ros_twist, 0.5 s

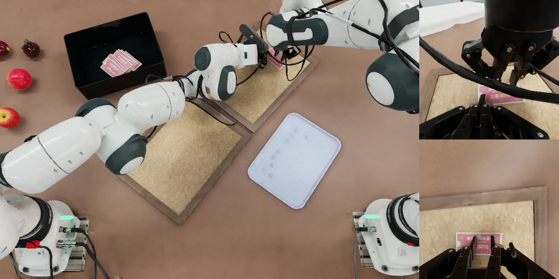R 609 -243 27, 0 -1 -100, -72 -70 1, 29. L 621 -186 22, 46 -66 -59, -81 -58 1, 0. Camera -91 12 1038, 34 1 -94, 0 -100 -1

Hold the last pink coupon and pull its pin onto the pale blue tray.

right_twist: {linear: {x: -0.001, y: 0.000, z: -0.005}, angular: {x: 0.00, y: 0.00, z: 0.00}}
right_gripper: {position: 0.029}
left_twist: {linear: {x: 0.000, y: 0.002, z: -0.005}, angular: {x: 0.00, y: 0.00, z: 0.00}}
left_gripper: {position: 0.000}
